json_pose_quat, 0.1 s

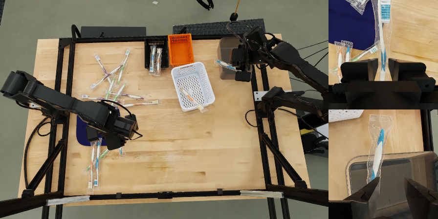R 182 -307 143, 39 32 -86, 92 -11 37, 26. L -110 188 117, -6 -3 -100, 23 -97 2, 18. Camera -270 3 1027, 26 -1 -96, -3 -100 0
{"right": {"position": [0.182, -0.307, 0.143], "rotation": [0.020, 0.699, 0.666, 0.259], "gripper": 0.026}, "left": {"position": [-0.110, 0.188, 0.117], "rotation": [0.012, 0.993, 0.116, -0.033], "gripper": 0.018}}

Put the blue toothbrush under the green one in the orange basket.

{"right": {"rotation": [0.020, 0.700, 0.665, 0.260]}, "left": {"position": [-0.053, 0.155, 0.126], "rotation": [0.039, 0.955, 0.293, 0.002], "gripper": 0.000}}
